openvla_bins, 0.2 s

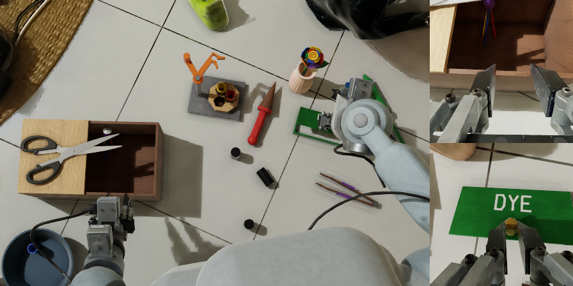R 269 -44 1393, -6 -2 100, 98 19 6, 13. L -213 115 1270, -3 -52 85, 100 -3 2, 34. Camera 1435, 0 -17 -99

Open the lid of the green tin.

129 123 126 104 121 129 0 165 103 127 124 129 127 87
